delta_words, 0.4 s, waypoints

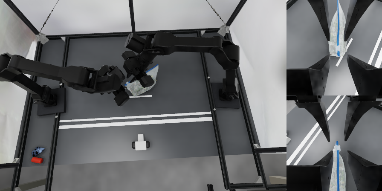R -71 702 329, -54 78 -32, -53 -2 85, 25. L -107 712 302, 49 79 35, 57 2 -82, 31. Camera 876, -1 94 33, 100 2 0

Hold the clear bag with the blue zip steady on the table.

R left 6 down 9 near 6 tipaway 0 open 2 L right 11 down 28 away 6 tipaway 0 open 1
